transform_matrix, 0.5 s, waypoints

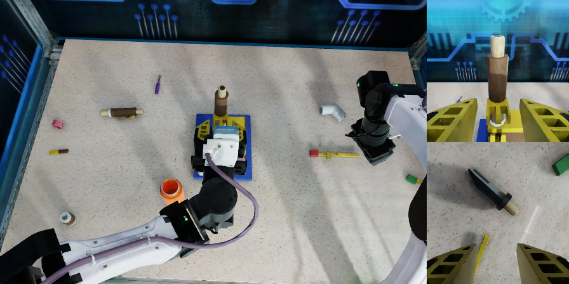R 387 -353 55, -2 -28 -96, -92 -38 13, 39. L 338 27 252, 100 -1 0, -1 -100 0, 42. Camera 34 34 826, 43 1 -90, 4 -100 1
right matrix: 0.403 -0.915 -0.018 0.387 -0.880 -0.382 -0.282 -0.353 0.252 0.129 -0.959 0.055; gripper: 0.039
left matrix: 0.000 -0.007 1.000 0.338 0.004 -1.000 -0.007 0.027 1.000 0.004 0.000 0.252; gripper: 0.042

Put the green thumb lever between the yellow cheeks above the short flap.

right matrix: 0.886 -0.463 -0.031 0.375 -0.459 -0.866 -0.200 -0.392 0.066 0.192 -0.979 0.065
left matrix: 0.000 -0.007 1.000 0.338 0.003 -1.000 -0.007 0.027 1.000 0.003 0.000 0.252; gripper: 0.043
